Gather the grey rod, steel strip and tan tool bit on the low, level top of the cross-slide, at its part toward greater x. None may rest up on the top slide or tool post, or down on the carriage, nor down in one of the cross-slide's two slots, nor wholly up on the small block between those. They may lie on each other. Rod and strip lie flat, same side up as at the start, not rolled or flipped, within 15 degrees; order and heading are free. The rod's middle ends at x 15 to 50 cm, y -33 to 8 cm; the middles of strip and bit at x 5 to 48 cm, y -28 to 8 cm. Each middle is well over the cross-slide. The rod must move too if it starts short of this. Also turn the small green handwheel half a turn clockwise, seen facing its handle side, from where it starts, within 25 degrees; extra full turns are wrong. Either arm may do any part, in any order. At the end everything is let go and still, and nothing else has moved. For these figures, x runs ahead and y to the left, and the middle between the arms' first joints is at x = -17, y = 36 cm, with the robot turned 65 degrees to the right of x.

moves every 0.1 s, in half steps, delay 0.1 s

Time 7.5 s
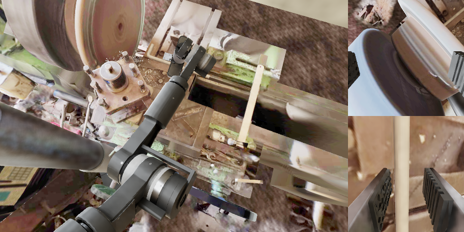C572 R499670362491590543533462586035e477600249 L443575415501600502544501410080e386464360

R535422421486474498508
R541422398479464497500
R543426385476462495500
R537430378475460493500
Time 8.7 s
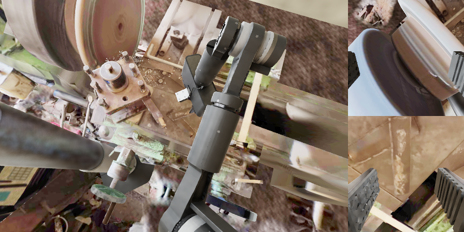C572 R510637301486599497469499595051e503590223 L443575415501600502544501410080e386464360

R499510497
R499504497
hold
hold
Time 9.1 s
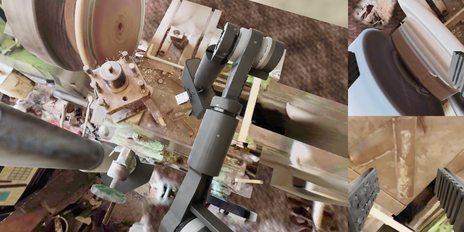C572 R509639300486599497469499595051e503591222 L443575415501600502544501410080e386464360

R498512499
R498522499
R495540496
R494552495498498499500
R494546495
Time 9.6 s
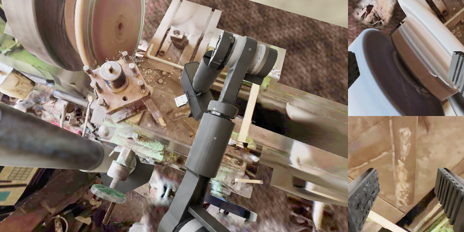C572 R509645300487599497469499595051e502593221 L443575415501600502544501410080e386464360

R495536497
R496522498499500502460
R496512498499500502460
R498506499500500500466
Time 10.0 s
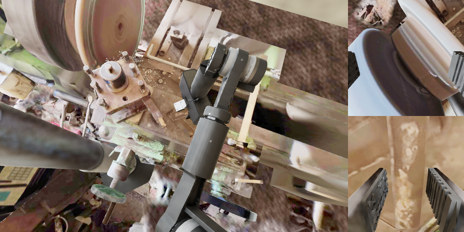C572 R508651299486599496469500595031e501596220 L443575415501600502544501410080e386464360

R500502500500500500475
R500502500500500500475
R498502499500500500475
R500492500
R501482503500502500490
R503470521500522500490
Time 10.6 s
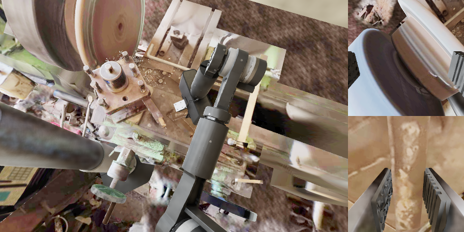C572 R508651299486599495469500595027e501596221 L443575415501600502544501410080e386464360

R505460537500538500490
R501466560502558501490
R500478575502574501490
R494494583502576501490
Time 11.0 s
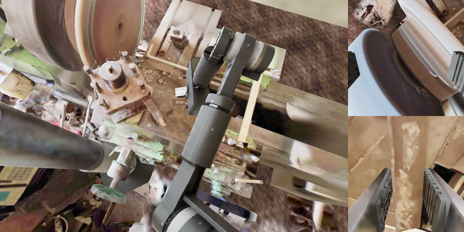C572 R509645308486599500505501600027e499594227 L443575415501600502544501410080e386464360

R491506586500578500490
R484526581502578501490
R480542575502578501490
R478566561501578503490
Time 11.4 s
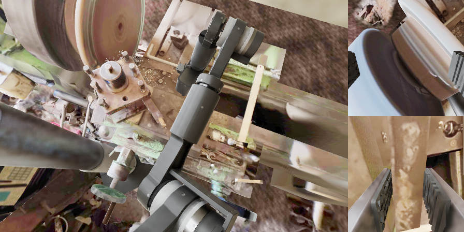C572 R509648324490599509562499579027e491594238 L443575415501600502544501410080e386464360

R475580554501578503490
R473588547499576502490
R472588546499574502490
R476574537501556503490
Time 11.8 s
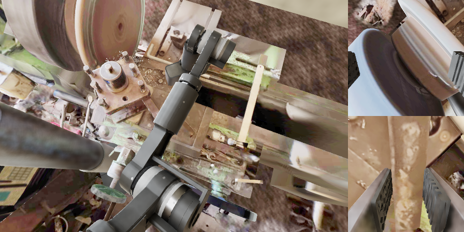C572 R507664335497599514595499530027e482600244 L443575415501600502544501410080e386464360

R478558527501536503490
R487538514500518500490
R491524505
R497514501
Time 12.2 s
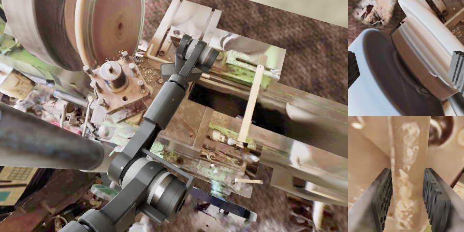C572 R504675340499599515600500506027e476602248 L443575415501600502544501410080e386464360

R498510499
R500504500500502500514
R500502500499502502514e507494499
R499500502500500500509e507494499
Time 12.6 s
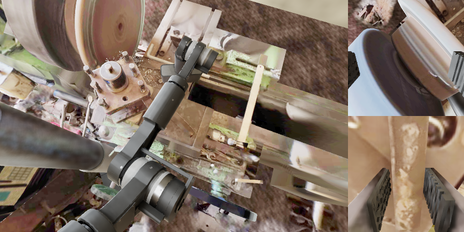C572 R503677340499599515600500506035e475603248 L443575415501600502544501410080e386464360

hold
hold
hold
hold
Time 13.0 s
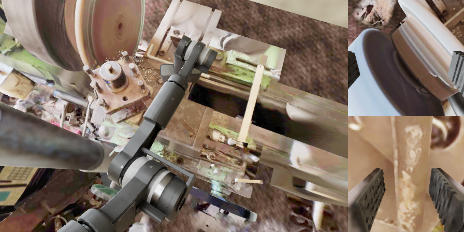C572 R503677340499599515600500506041e476602248 L443575415501600502544501410080e386464360

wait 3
R501488498
R500478496
R511450485502510501500
R523426475502518501500
R542408458503530499500
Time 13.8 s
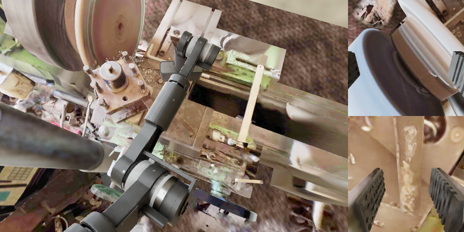C572 R504669338499599515600501501041e478603245 L443575415501600502544501410080e386464360

R552396445504542497500
R562408430504546497500
R565422422504546497500e545506442
R574452404504548497500e543516427
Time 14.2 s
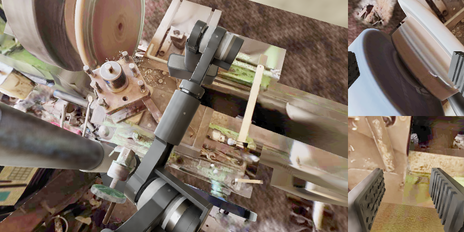C572 R514649326504599516596501471041e485605236 L443575415501600502544501410080e386464360

R580476391504546495500
R581490383502548496500
R580496381502548496500
R578496380504548497500
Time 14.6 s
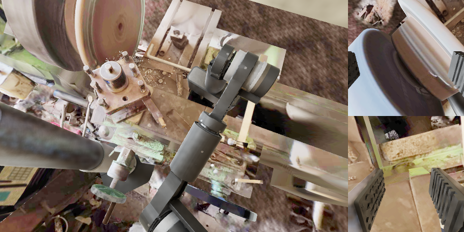C572 R529643305512598516579500439041e492609221 L443575415501600502544501410080e386464360

R579496378503548499500
R579496378502548496500
R579496378502548496500e504520440
R570514383501548498500e496526443
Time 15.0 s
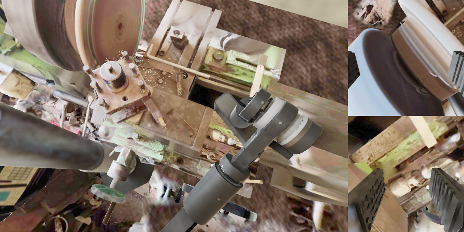C572 R545642280519597513553501415040e495614206 L443575415501600502544501410080e386464360

R563532388503548499500
R554558390502544496500
R548576392499542497500
R541588398498542499500
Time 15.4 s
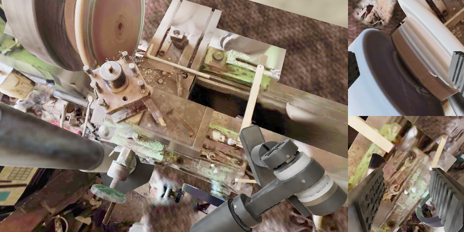C572 R558649258525597507522502402040e493619195 L443575415501600502544501410080e386464360

R540590401499542497500
R531592433500530500500
R527592462499520502500
R516568490500510500500
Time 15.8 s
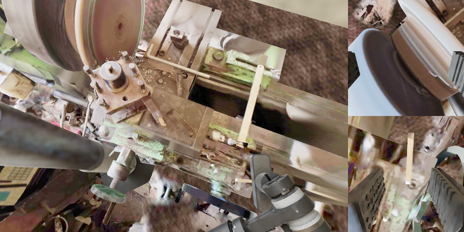C572 R567667242527596500496501400040e488626187 L443575415501600502544501410080e386464360

R506544505e485510517
R502522505
R498508504
hold
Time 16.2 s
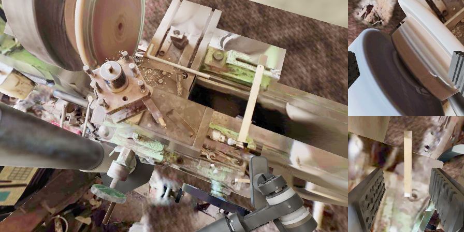C572 R569675241527596500493502400040e485628189 L443575415501600502544501410080e386464360

hold
R504510502
R507520499
R514538498499498502500
R521554497
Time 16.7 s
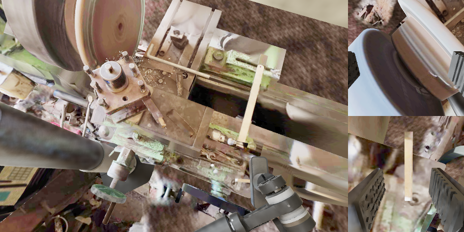C572 R570679241527596500493502400040e485628189 L443575415501600502544501410080e386464360

R521556497
R521552497
R514538498
R507528499
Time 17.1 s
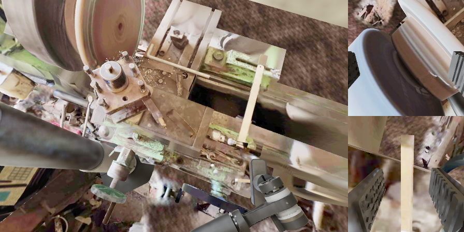C572 R575690241526596499494501400040e486627191 L443575415501600502544501410080e386464360

R504516500497500501460
R502510501497500501460
R501504503500500500477
R500502500500500500489
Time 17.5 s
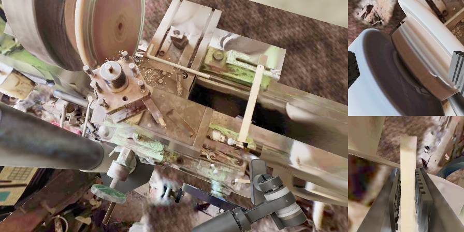C572 R576693241526597498493500400012e486626193 L443575415501600502544501410080e386464360

R500500500500500500489
R500498500500500500489
R498488499
R497478501500498500490
R493442501503488499490
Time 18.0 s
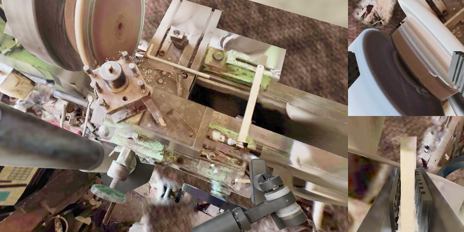C572 R575691241526597499494500400012e486626192 L443575415501600502544501410080e386464360

R489412499503480499490
R488390503501472498490
R481376513501464498490
R471384539504460497490
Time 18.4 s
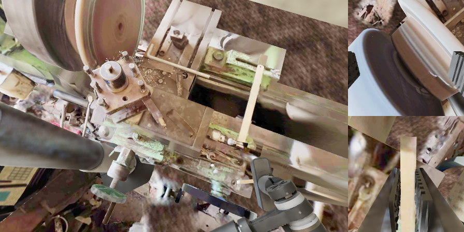C572 R571673242525597505511502401012e489625188 L443575415501600502544501410080e386464360

R461398564503460499490
R451408585503460499490
R447412599504458500490
R442430605504458500490
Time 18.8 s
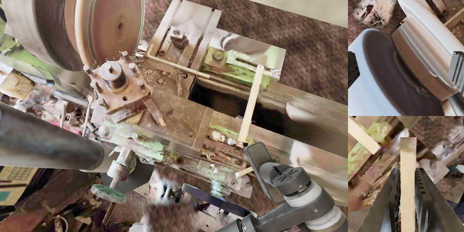C572 R562653256522597513540503409012e493620190 L443575415501600502544501410080e386464360

R440442609503460499490e504482568
R432466616502458501490e494488574
R425484626504458502490
R423496623503458504490
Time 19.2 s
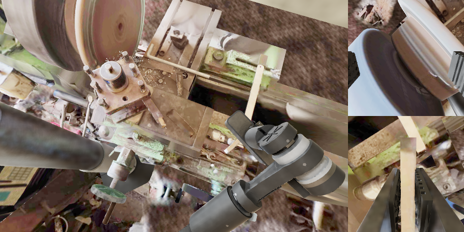C572 R549643278516596521566505425012e494616203 L443575415501600502544501410080e386464360

R422498625503458504490
R424496625503458504490
R422496625501458503490
R422496625502460501490
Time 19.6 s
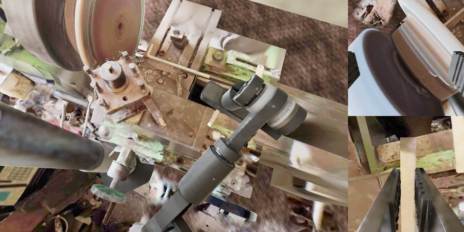C572 R533644303507596526586507449012e491612218 L443575415501600502544501410080e386464360

R422496625504460502490
R422502616503460504490
R420508609501462503490
R423530583501470503490
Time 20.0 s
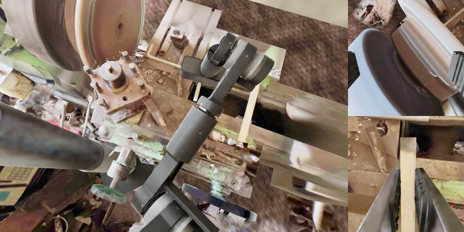C572 R518645328498596528597509477012e487606233 L443575415501600502544501410080e386464360

R425548562501476503490
R426568545499480502490
R428576537499482502490
R429578533499482502490
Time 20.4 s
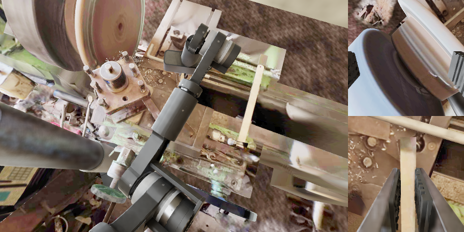C572 R504655340492596528599510494012e480605242 L443575415501600502544501410080e386464360

R431576530499484502490
R443564522499488502490
R457552515499490502490e489500510
R478536510e501494503
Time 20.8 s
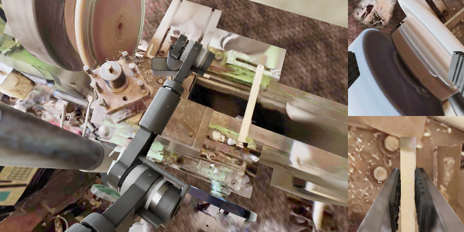C572 R491670346488596527599511504012e473608245 L443575415501600502544501410080e386464360

R497524501
R500514500
R498508499
R498504499500500500514
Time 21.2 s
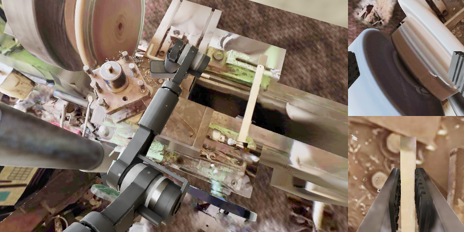C572 R490674346488596526599511505012e473608245 L443575415501600502544501410080e386464360

R500502500500500500514
R500500500500500500508
hold
hold
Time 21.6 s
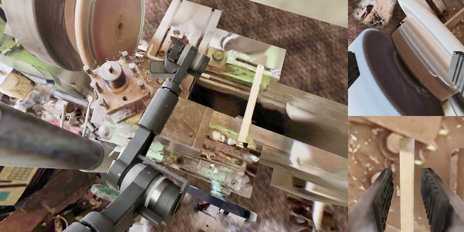C572 R490675346488596526599511505025e473608245 L443575415501600502544501410080e386464360

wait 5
R501490498
R502478496
R523454489
R542434482
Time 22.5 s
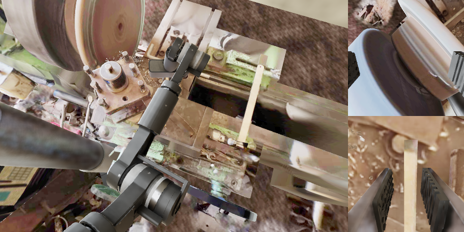C572 R490671346488596526599511506025e475607245 L443575415501600502544501410080e386464360

R573420472
R596416465504498497500
R612418464514490484500e567480447
R615424466524484472500e564500424
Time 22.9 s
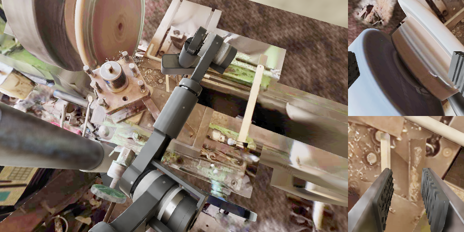C572 R504655340489595528599509509025e483603239 L443575415501600502544501410080e386464360

R609438461532474455521
R601446459538468443521
R580460451532466436507
R566470445525468432500
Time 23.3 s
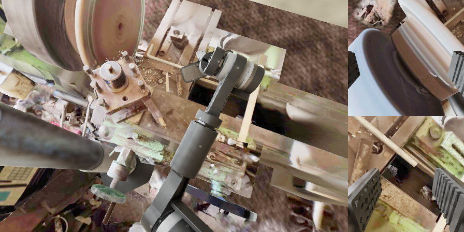C572 R525640335513584552591469527047e493608219 L443575415501600502544501410080e386464360

R549470441521470431500
R541470435520472430500
R531462429521472428500e494530353
R526460421519472427500e489518349
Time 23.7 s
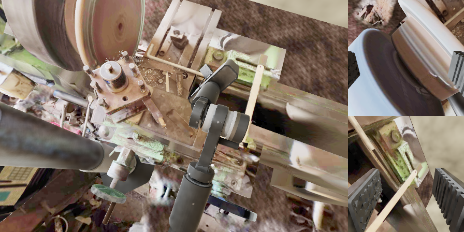C572 R536630325538558572554423534047e496615191 L443575415501600502544501410080e386464360

R515468407514474427500
R510474399512474426500
R498486386512474426500
R493496373510474427500
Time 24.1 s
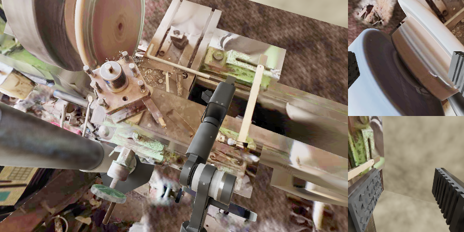C572 R538620308544522587496404527046e493614160 L443575415501600502544501410080e386464360

R472510366507472433500
R463520361503472437500
R447532358503472442500
R438538358500474447500
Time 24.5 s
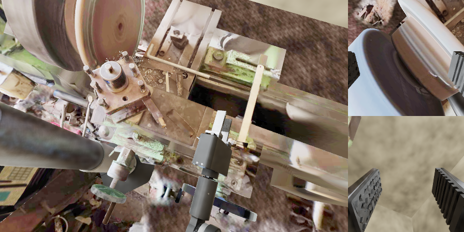C572 R530619282528495596445418512046e487604131 L443575415501600502544501410080e386464360

R427550364502476459500
R421552372502476468500
R415558379501478474500
R410558381503480479500
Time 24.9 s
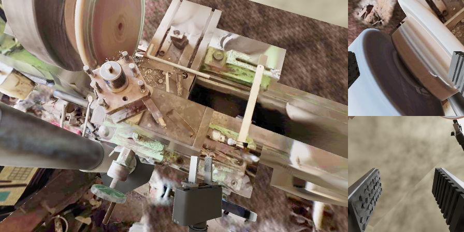C572 R513627255506486599421439496046e477596115 L443575415501600502544501410080e386464360

R406564390502484490500
R405570396500490496500
R401574401501494503500
R399578404500498509500
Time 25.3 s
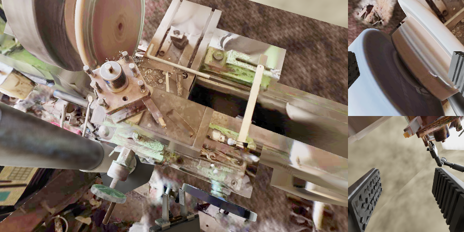C572 R494638233494482598416447486046e469592107 L443575415501600502544501410080e386464360

R394578411498506514500
R390576415496512518500
R381572420493520525500
R376570424489528532500
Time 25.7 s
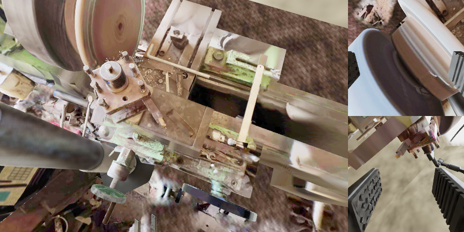C572 R473653215502483598421440491046e459592101 L443575415501600502544501410080e386464360

R373568436488530534500
R374568448488530534500e404522479
R387564473491526529500e397534489
R399562495493524525500
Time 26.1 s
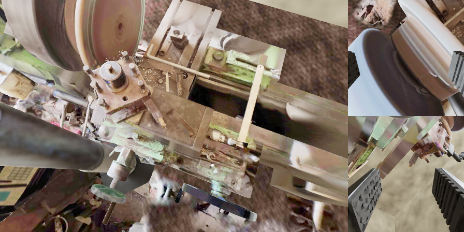C572 R449667204526493596436424512046e444595097 L443575415501600502544501410080e386464360

R431544505496518518500
R452528508497512512500
R478514505497504505500
R493504501
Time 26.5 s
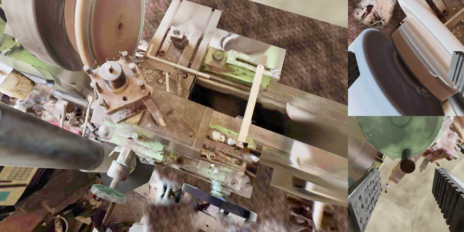C572 R437675204537500593447418521046e431601098 L443575415501600502544501410080e386464360

hold
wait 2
R503500508
R504500515
R511502529
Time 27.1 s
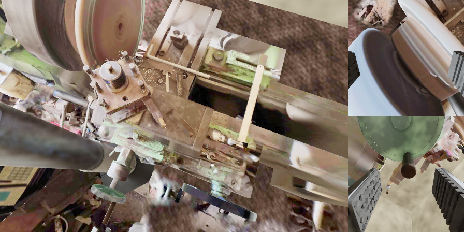C572 R437676205537501593447418522046e430601098 L443575415501600502544501410080e386464360

R516502541
R521500545
R521500545
R515500534
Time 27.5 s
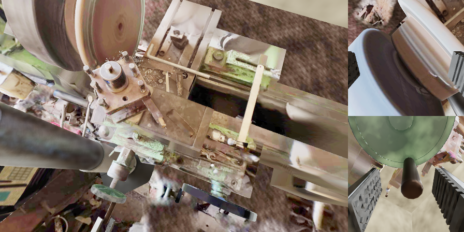C572 R440676213536501593447418522046e431604100 L443575415501600502544501410080e386464360

R509498524
R504500511503502499464
R503500504503502499464
R502500501500500500479
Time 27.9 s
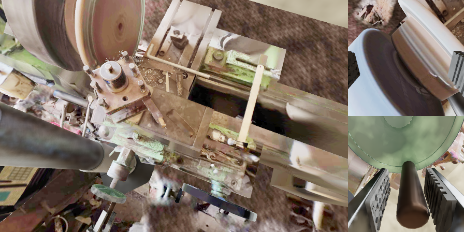C572 R441676217537500593447418521024e430606101 L443575415501600502544501410080e386464360

R500500500500500500494
R500500500500500500494
R500500500500500500494
R500500500500500500504
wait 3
R503506499504498511500
R505510498506498520500
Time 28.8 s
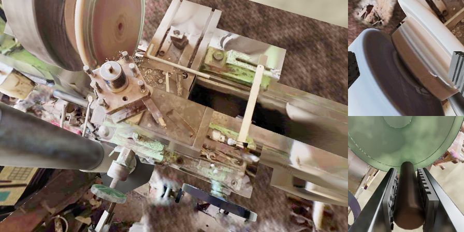C572 R441676217537500593449417520017e430607102 L443575415501600502544501410080e386464360

R512518497515500538500
R516526494523500555500
R515534496524498562500
R512536497525498565500
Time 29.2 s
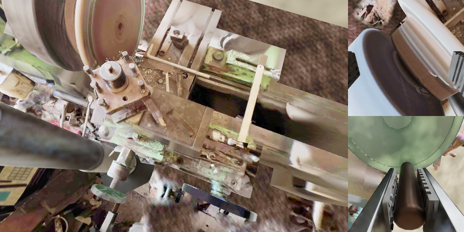C572 R444681216536500593479403508017e433609104 L443575415501600502544501410080e386464360

R507538499525500565500
R504540502525500565500e496528522
R498538504527500566500e492530523
R494538504527502566500
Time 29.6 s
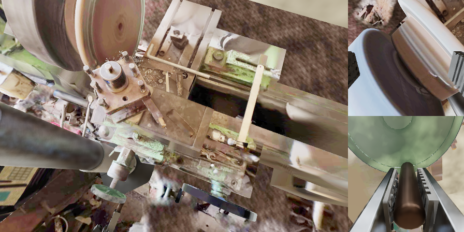C572 R445688215536499593529405488017e435614108 L443575415501600502544501410080e386464360

R488538507525500565500
R482536509525500565500
R480532510527500566500
R476528513527500566500
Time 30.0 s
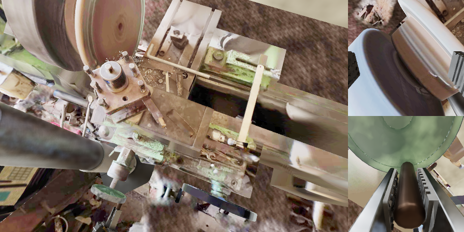C572 R442695217536499593570435472017e434620113 L443575415501600502544501410080e386464360

R473524516526500567500
R469520514524500566500e482520520
R466514515527500566500e479518517
R464510516527502566500
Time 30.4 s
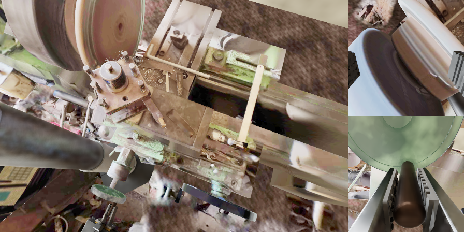C572 R436700219537499593592484464017e432624118 L443575415501600502544501410080e386464360

R464506516526500567500
R462500515526500567500
R464492516527500566500
R462488515527500566500
